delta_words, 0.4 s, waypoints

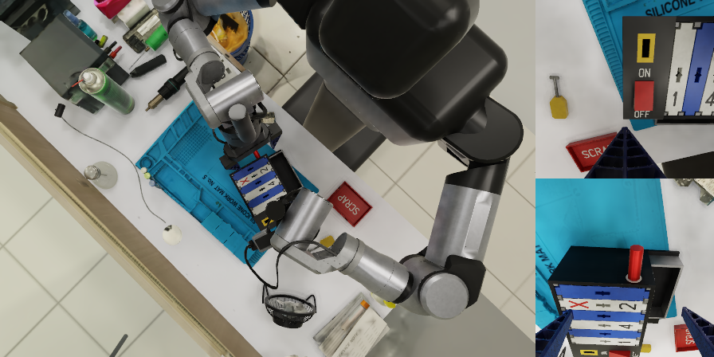R -31 919 129, 11 97 -20, 83 2 55, 103. L 71 905 -32, 0 100 0, -50 0 86, 0. Camera 1051, 0 100 8, 100 0 0

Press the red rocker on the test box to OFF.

R right 3 down 6 away 6 tipaway 3 cw 4 L right 0 tipaway 0
